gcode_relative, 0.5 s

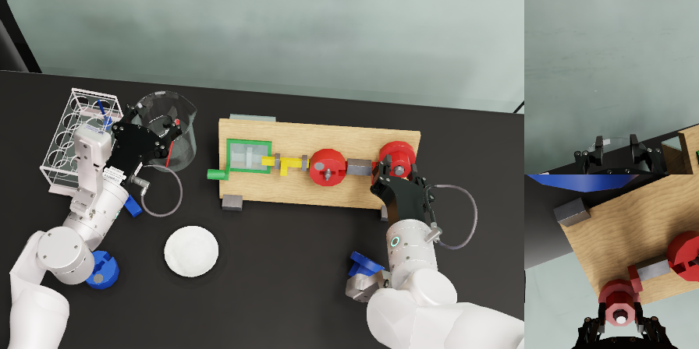R 648 -174 135, 91 5 -42, 10 94 31, 34. L 695 196 146, 95 -30 0, -30 -95 0, 35. Camera 192 -28 1007, 44 6 -90, 13 -99 0

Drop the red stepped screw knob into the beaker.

T1 G91 G1 X-7.1 Y0.2 Z2.0 A0.1 B0.0 C0.0 S23.5
T2 G91 G1 X0.0 Y0.0 Z0.0 A0.0 B0.0 C0.0 S34.7
